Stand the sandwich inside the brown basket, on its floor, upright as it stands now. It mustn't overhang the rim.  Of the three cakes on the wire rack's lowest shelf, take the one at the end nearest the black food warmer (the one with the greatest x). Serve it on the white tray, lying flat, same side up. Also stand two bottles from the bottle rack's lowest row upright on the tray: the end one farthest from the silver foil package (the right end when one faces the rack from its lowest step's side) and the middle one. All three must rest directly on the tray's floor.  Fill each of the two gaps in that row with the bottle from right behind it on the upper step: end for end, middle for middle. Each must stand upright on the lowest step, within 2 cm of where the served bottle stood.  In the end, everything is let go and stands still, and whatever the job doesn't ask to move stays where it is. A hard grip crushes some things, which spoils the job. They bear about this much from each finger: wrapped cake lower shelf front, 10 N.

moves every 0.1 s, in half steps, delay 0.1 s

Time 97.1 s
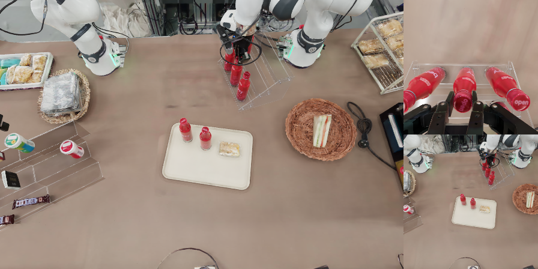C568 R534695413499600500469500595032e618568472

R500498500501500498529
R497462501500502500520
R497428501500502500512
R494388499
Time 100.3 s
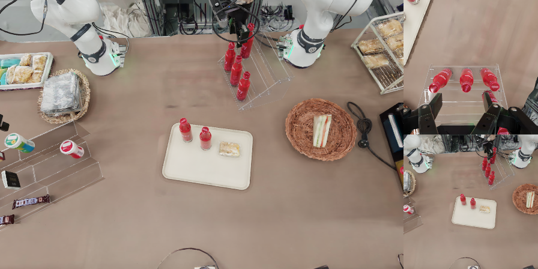C568 R527662410500600501470500595066e623570477

hold
hold
hold
hold
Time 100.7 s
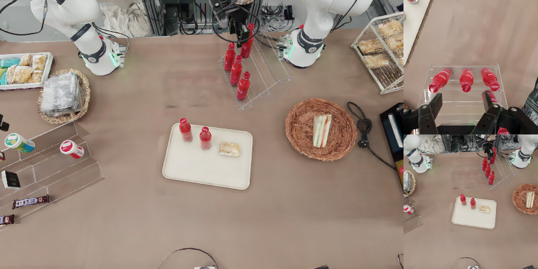C568 R527662410500600501470500595066e623570477

hold
hold
hold
hold
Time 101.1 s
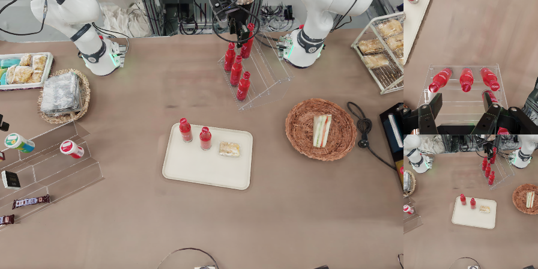C568 R527662410500600501470499595066e623570477

done
